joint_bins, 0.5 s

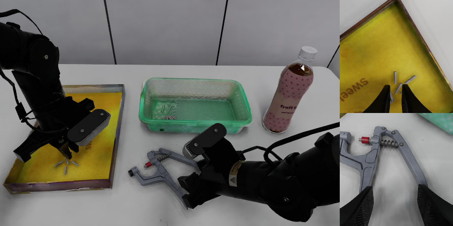R joints 45 107 -31 5 -24 -4, 272 -49 34, 51 47 -72, 67 -74 0, 49. L joints -19 104 -63 1 52 100, 308 206 62, -1 1 -100, -87 49 2, 12. Camera 15 2 445, 73 0 -68, 1 -100 1

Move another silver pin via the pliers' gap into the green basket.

125 131 122 112 132 136 232 127 136 133 128 116 126 27
